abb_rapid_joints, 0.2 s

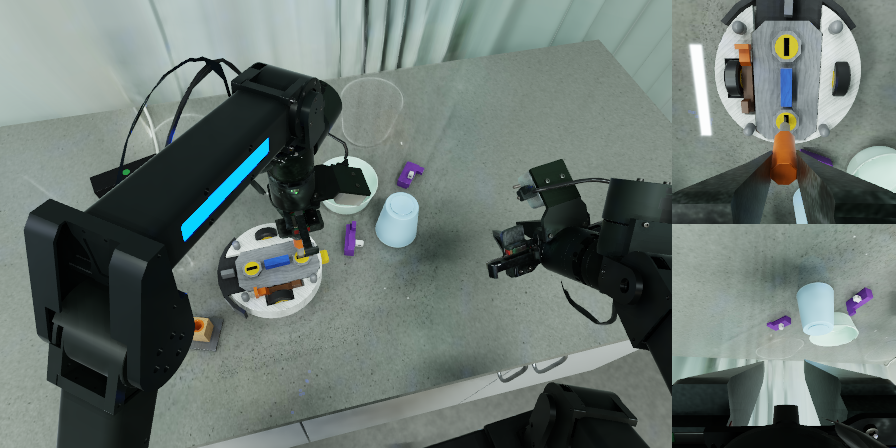R joints -25 45 28 -30 -22 -21, 248 -297 210, 71 7 -70, -10 100 1, 35. L joints -38 130 118 -77 0 51, 350 -19 169, -3 1 -100, 100 0 -3, 18. Camera 28 15 713, 50 -15 -85, -26 -96 1
T_ROB_R: MoveAbsJ [-24.8,45.3,28.2,-29.6,-21.5,-21.1], vmax, fine, tool0;
T_ROB_R: g_MoveTo 35.1;
T_ROB_L: MoveAbsJ [-38.4,130.5,118.2,-77.4,0.0,51.4], vmax, fine, tool0;
T_ROB_L: g_MoveTo 17.8;

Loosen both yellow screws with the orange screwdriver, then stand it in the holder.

T_ROB_R: g_MoveTo 35.9;
T_ROB_L: MoveAbsJ [-38.4,130.5,116.9,-75.7,0.0,51.5], vmax, fine, tool0;
T_ROB_L: g_MoveTo 0.0;
